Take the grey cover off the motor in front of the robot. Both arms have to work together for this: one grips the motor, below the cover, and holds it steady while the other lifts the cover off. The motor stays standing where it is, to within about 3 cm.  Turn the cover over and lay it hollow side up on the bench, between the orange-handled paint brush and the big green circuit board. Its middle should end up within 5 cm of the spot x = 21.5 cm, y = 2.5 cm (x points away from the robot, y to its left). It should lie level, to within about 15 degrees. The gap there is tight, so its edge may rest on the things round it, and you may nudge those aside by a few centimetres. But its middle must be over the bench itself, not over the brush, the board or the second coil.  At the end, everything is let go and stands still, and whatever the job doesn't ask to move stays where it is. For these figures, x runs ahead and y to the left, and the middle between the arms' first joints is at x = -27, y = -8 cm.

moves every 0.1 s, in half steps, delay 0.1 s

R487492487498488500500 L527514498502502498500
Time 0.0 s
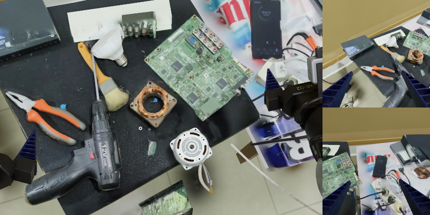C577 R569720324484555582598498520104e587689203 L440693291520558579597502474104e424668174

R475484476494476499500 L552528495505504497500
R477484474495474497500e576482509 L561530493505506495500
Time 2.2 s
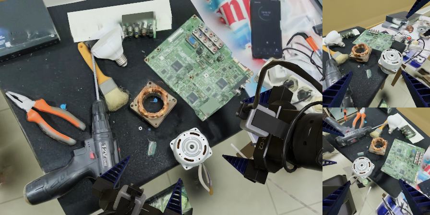C577 R536717290435572524534499594104e616675222 L502728275540538583590497457104e454673159

R484510482497480495500 L534524487503506497500
R489508487498484498500 L525518489
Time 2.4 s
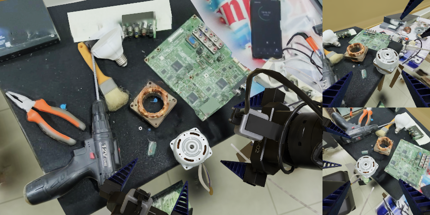C577 R534718288435574517524500597104e616674225 L507731274543536583589496456104e453674160

R492506490499486496500 L520516494502504498500
R494506490499486496500 L517516496
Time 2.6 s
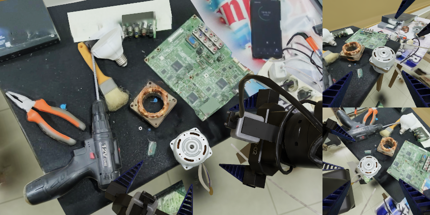C577 R533718287435574514521500598104e616674227 L508732273543536583589496455104e453674161

R493506492498488498500 L513514495502502498500
R495506495498490498500 L511510496
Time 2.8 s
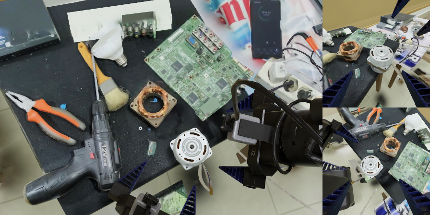C577 R532719286435575511516500599104e615674229 L509733273544535583589496454104e452675162

R495504495500492498500 L509510498500502498500
R495504495500494498500 L509508498
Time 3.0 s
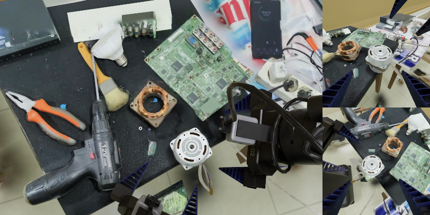C577 R532719286435576508512500599104e615673230 L510734272545534583589496454104e452676163

R495504493498492498500 L509508498500502498500
R495504495498492500500 L509508498
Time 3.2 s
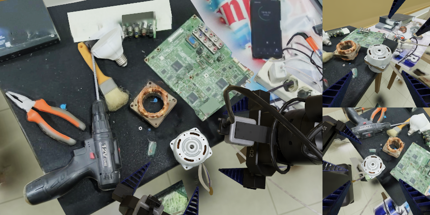C577 R532720285436577506509500600104e615673231 L511735272546533583588495453104e451676164

R495502497500494500500 L507508497500502498500
R497502497 L504504499
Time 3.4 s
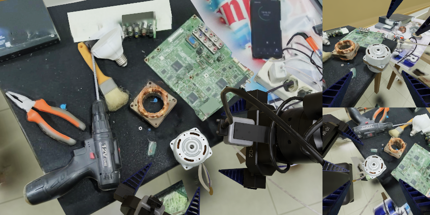C577 R531720285436576505508500600104e615673231 L512736272546533582588495453104e451677165

hold
hold
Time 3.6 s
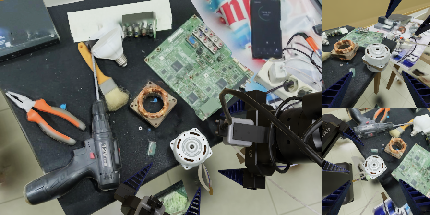C577 R531720285436577505507500600104e614673232 L512736272546533582588495453104e450677165

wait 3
R488518499 L511516513500498500500
R476538499 L521530527500494500500
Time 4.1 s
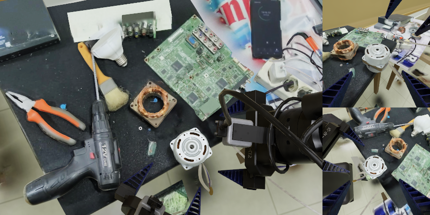C577 R531721285436577505507500600104e614674232 L512737273546533582588495453104e451677166

R468546497 L525532536500494500500
R470548497 L523532536500494500500
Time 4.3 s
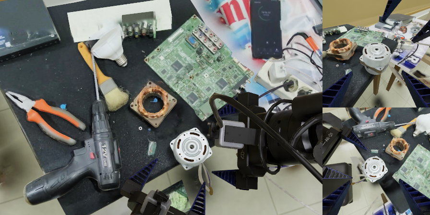C577 R527726285436577505507499600104e611676231 L516741276544533583589494455104e456681169

R482528498 L511518525
R484522498 L510516521500496500500
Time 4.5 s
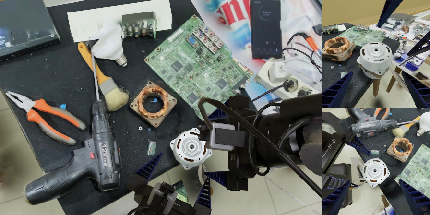C577 R525729284436577504507500600104e609677231 L517743279543533584590494456104e459682171

R482526500 L510518527
R482526498 L514516528500496500500
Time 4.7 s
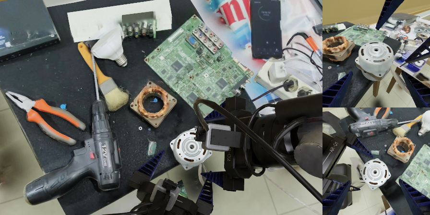C577 R523732284436577504507500600104e607678231 L519745281542533584590493458104e461684174

R492514500 L506508518
R491512502 L503506513
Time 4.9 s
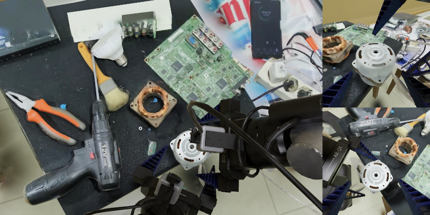C577 R522734284436577504507500600104e606679231 L520746283541533585591493459104e463685175

R489512504 L503508515
R490512500 L505506515
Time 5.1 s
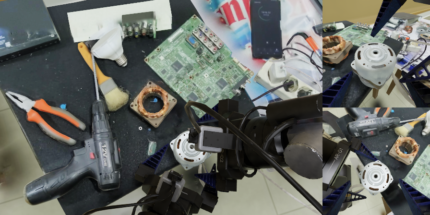C577 R521735284436577504507500600104e605679231 L521747284541533585591493459104e464685176

R492510500 L503504513
R496506501 L500502508
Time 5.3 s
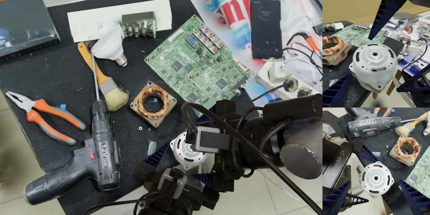C577 R520736284436577504507500600104e605679231 L521747285541533585591493459104e464686177

R496506501 L497500505502498500460
R495506503 L495500505502498500460
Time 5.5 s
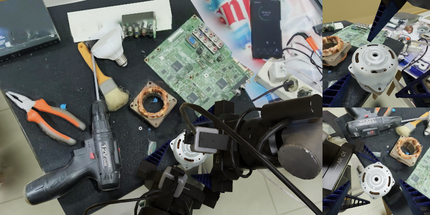C577 R519737284436577504507500600104e604680231 L521747286541533585591493459096e465686178

R494508501e503496507 L495500503500500500460
R493508503e504494509 L497500503500500500460
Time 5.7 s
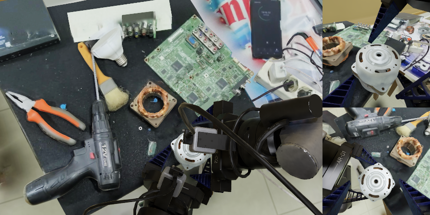C577 R518737285436576505507500600104e604679232 L521747286541532585591493459079e465686178

R496506501 L497500503500500500460
R500502500498502500460 L498500502500500500460
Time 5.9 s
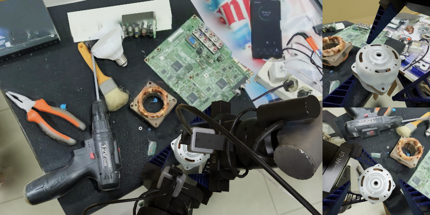C577 R518738285436577504506500600104e604679232 L521747286541532585591493459079e464686178

R500500500500502500460
R500500500500502500460
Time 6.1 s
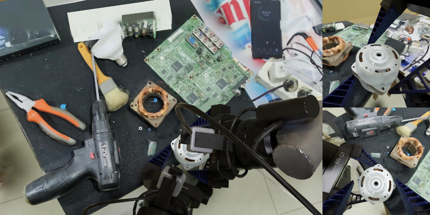C577 R518738285436577505507500600082e604679232 L521747286541532585591493459079e464686178

R500500498500502500460
R500500500500500500460
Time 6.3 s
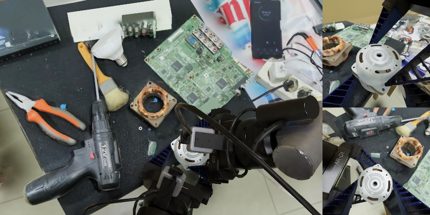C577 R518738285436577505507500600074e604679232 L521747286541532585591493459079e464686178

R500500500500500500460
hold
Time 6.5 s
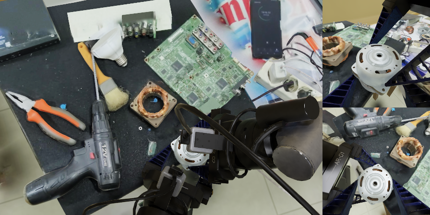C577 R518738285436577505507499600074e604679232 L521747286541532585591493459079e464686178

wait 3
R500484500
R500468500
R500456502
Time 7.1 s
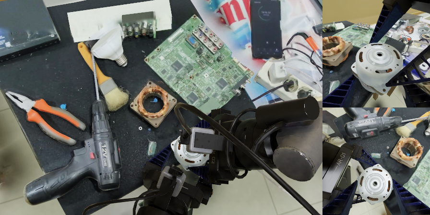C577 R518735284436577505507500600074e605679233 L521748286541533585591493459079e464686178

R499450504
R506460510492512510490
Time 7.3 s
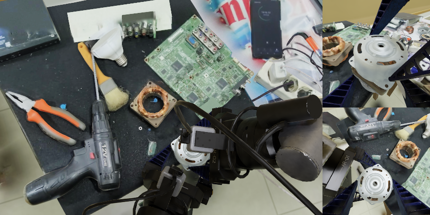C577 R518732284436577505507500600074e605678233 L521748286541533585591493459079e464686178

R511472515482522518490
R518480518478526518490 L500500502500500500526
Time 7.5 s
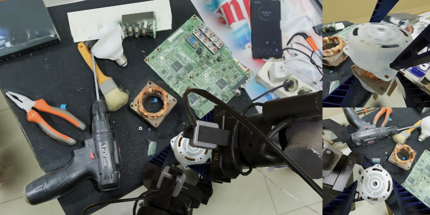C577 R519728285432573504514508599074e606678233 L521748286541533585591493459079e464686178

R516476520478526518490 L500500502500500500526
R512474519477526520490 L500500500500500500521
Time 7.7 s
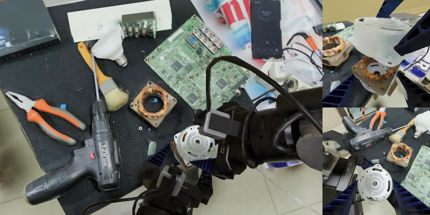C577 R519726286428570505521515597074e607678232 L520748287541533585591493459091e464686179

R510474519475524519490 L507500497
R508472520475522519490 L495492474
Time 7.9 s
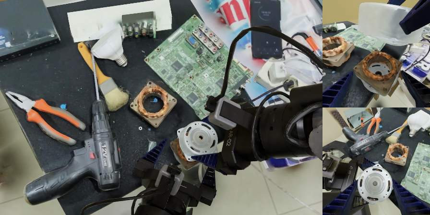C577 R521722288423564505529528591074e607678231 L520748287540532586591494459102e464686178

R506472520475522519490 L486482452
R502470519473522521490 L487470458502508500500
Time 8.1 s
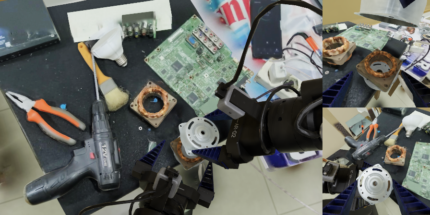C577 R521719290419559506534538586074e607678230 L517746283540533586591494460102e461684175

R500470518473520521490 L492456480506514501500
R496470518473520521490 L490452492508516502500
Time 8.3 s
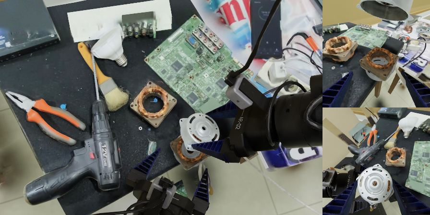C577 R521717291416554506536547581074e607679230 L515743281543532585590495457102e458683173

R494468517473518521490 L487454493508518500500
R491468514471516520490 L482454496508518500500
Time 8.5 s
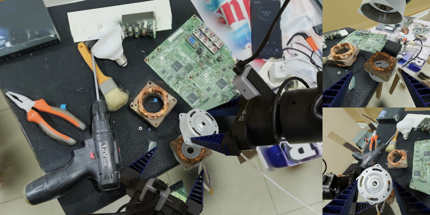C577 R520714292413548506537558573074e606679230 L513739281547530583587497451102e451682173

R488468516471516518490 L480454498508516502500
R487470513471514520490 L480454498506516499500
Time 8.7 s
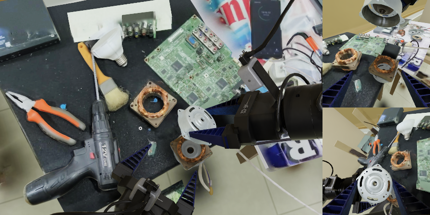C577 R519710294409542507537570561074e604680231 L509733281553527581584500445102e440679176

R485470513471514520490 L478456499506518499500
R483472511469514520490 L475456501508518500500
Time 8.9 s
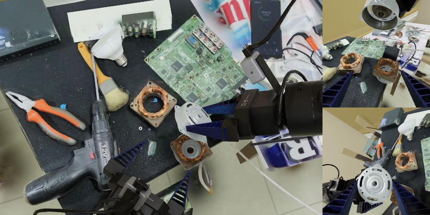C577 R517707295407536507534579551074e602680231 L506728281557526578580501440102e432676179

R481472510469512522490 L478456499508516500500
R482474508469510522490 L478458499508516502500
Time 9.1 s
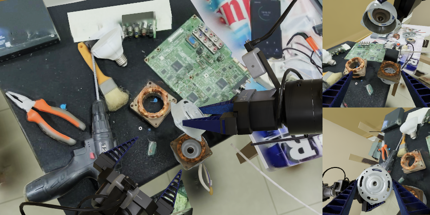C577 R515705295405531507531585542074e601681232 L503725282560524576578503437102e425673182

R480476506469510520490 L478458499508516500500
R481478504469508520490 L478458499508516500500
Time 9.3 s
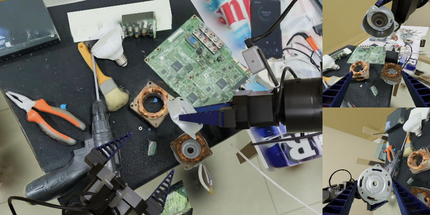C577 R513702296403524507525592531074e599681232 L500720282564522573574505433102e418669186

R481478504469508522490 L480460500506518499500
R481480504469506522490 L482460500506518499500e446440558
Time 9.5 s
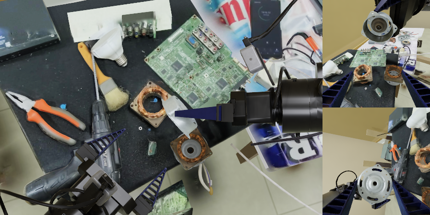C577 R511700296402518508519596519074e597682232 L497715283568519570570507429102e412663192

R481482502469504522490 L482462500506516501500
R484486500467504519490 L484462498506516499500
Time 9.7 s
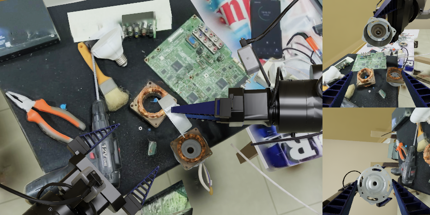C577 R509698296401511508512599507074e595683232 L494711284572518567566510426102e406657198

R484486498467504519490 L484462500506516499500
R486488499467502521490 L485468501506516499500
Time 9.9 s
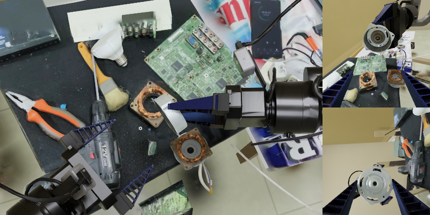C577 R506696296400503508503600492074e592684232 L492705285577515562561512422102e402650203

R488490499467500521490 L487468501508516500500
R490490500467500521490e492498508 L492470500508514502500
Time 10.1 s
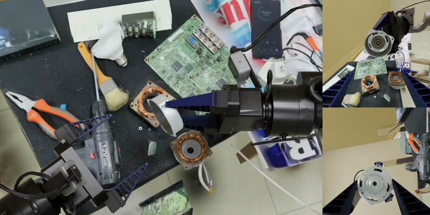C577 R505695295400498508497598483074e590684232 L491702285580513559557513419102e401646206

R490492498471498520490e496498509 L494472501506514501500
R494502499481498510490 L498484498502510498500
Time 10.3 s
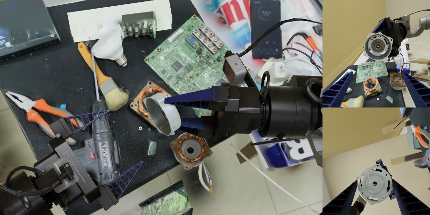C577 R504694295401491508489595471074e589684233 L490698286583511555553516417102e400643209

R494498499484498509490 L498490498502508500500
R496496499481498512490 L501490496502508500500
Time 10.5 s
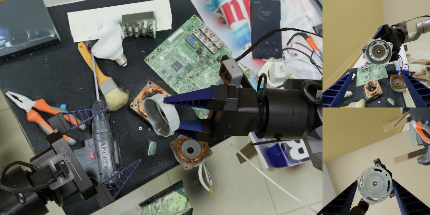C577 R503694295401488508486593465074e588684233 L490695286584510553551517416102e399640211

R496496499481498512490 L500490498504508499500
R498498502486498509490 L501496496502506498500
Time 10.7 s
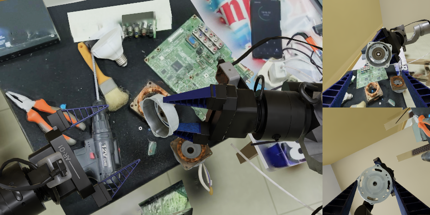C577 R503694294402485508483589458074e587684234 L490693286586509550548519414102e399639212

R500496502490498508490e505494513 L501498496500504500500
R500496502490498508490e509492514 L503498497500506500500
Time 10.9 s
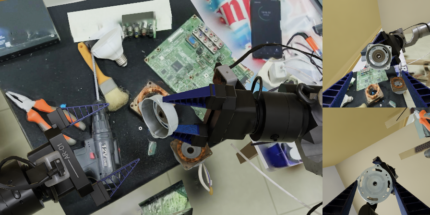C577 R503693295402480508479586453074e587684235 L490692287587508549547519414102e399639213

R498504500489498506490 L505498497502506500500
R500502500488498508490 L503498497502506500500
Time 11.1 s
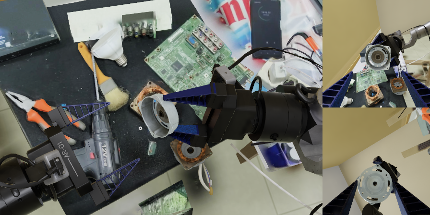C577 R503693294402479508478584451074e587683236 L490691287588508547545520413102e399638214

R500498500488496508490 L503498495
R500496502490498506490 L501500496500504500500
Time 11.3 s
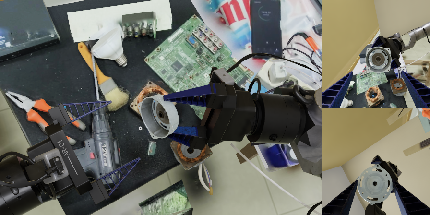C577 R503694294403477508476581446074e586683237 L490690287589507546543521412102e399638215

R500496502 L501504494
L501508496
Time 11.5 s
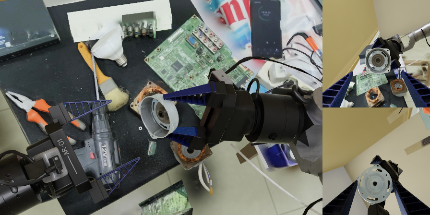C577 R502693294403476508476580444074e586683237 L491690287589506545543521412102e399638215

L501508494
L501506494
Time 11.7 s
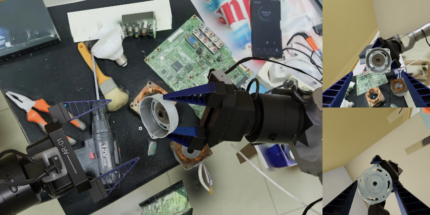C577 R502693294403476508475579444074e586683237 L490690287589507545542521412102e399638216

L501508494
L501508494
L501508494
L501508494
L501508494
L501504496
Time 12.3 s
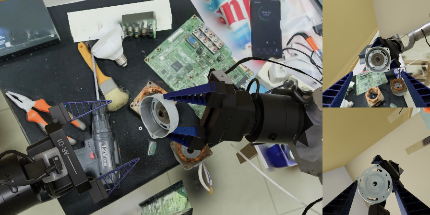C577 R502693294403476508475579444074e585683237 L491690287589507544542521412102e399638216

hold
hold
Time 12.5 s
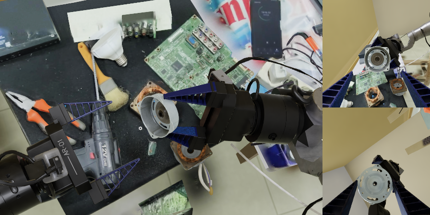C577 R502693294403476508475579444074e585683237 L491691287589507544542521412102e399638216

hold
L523502509
L541504517498502500500
L538500515
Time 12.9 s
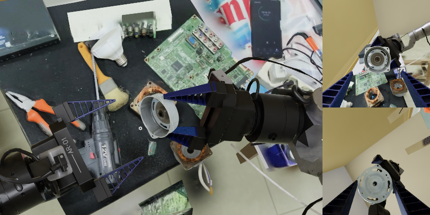C577 R502693294403476508475579444074e585683237 L493691288589507544542520412102e400639217

L530500513
L528502512
